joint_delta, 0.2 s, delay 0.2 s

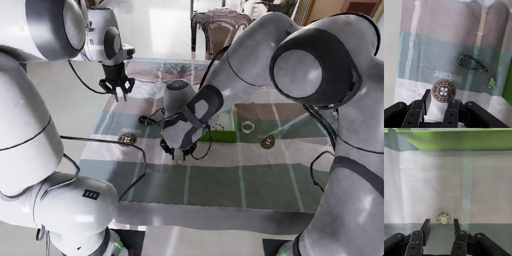R joints 37 22 10 -130 -7 152 52, 361 93 39, 0 0 -100, 0 -100 0, 40. L joints -4 6 9 -127 -1 132 -6, 538 345 179, 0 0 -100, 16 -99 0, 30. Camera -214 24 800, 70 2 -72, 6 -100 2

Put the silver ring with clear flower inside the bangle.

R503520495501496517502500 L500500500500500500500501
